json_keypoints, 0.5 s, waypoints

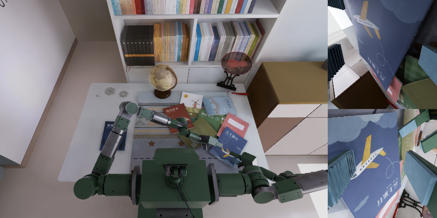R 213 -384 57, 63 56 -53, 39 36 85, 56. L 297 -286 60, 0 -77 -63, 43 57 -70, 86. Camera -191 36 1191, 56 1 -83, 0 -100 -1
{"right": {"points": [137.5, -451.8, 120.9, 198.3, -397.7, 25.0, 228.0, -370.5, 89.0]}, "left": {"points": [297.0, -192.6, 136.2, 320.0, -255.3, 23.3, 274.2, -315.8, 97.3]}}

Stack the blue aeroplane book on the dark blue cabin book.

{"right": {"points": [139.5, -448.1, 118.3, 194.2, -399.6, 9.4, 236.2, -361.6, 98.9]}, "left": {"points": [294.6, -193.3, 125.2, 317.8, -256.0, 12.4, 272.0, -316.5, 86.3]}}
